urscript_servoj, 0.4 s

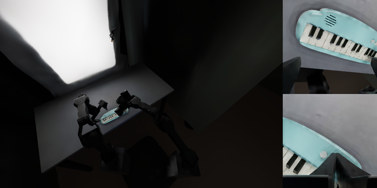R joints 49 144 121 -28 -16 -7, 377 258 44, 19 65 -74, 90 -41 -13, 0. L joints 35 92 71 -68 21 -25, 268 359 105, 21 -29 -93, 83 -46 33, 86. Camera -112 38 863, 62 4 -78, 5 -100 -1
servoj([0.8562, 2.5051, 2.1141, -0.4843, -0.2861, -0.1302]) # right
rq_move(255) # right
servoj([0.6061, 1.6124, 1.2351, -1.1818, 0.3668, -0.4366]) # left
rq_move(1) # left

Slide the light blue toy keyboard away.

servoj([0.8561, 2.4810, 2.1224, -0.5141, -0.2904, -0.1228]) # right
servoj([0.6143, 1.6119, 1.2324, -1.1819, 0.3753, -0.9512]) # left
rq_move(0) # left
